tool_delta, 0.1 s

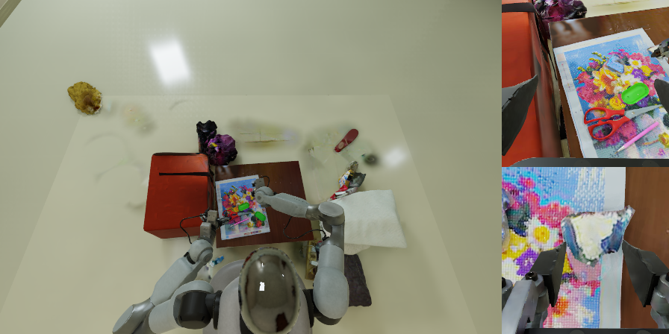R 52 1400 517, -9 91 41, 98 0 21, 47. L -169 1202 344, 11 59 80, 99 0 -14, 92. Camera 1445, 1 90 44, 100 -1 0

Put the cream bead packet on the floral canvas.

R508489512500500500457
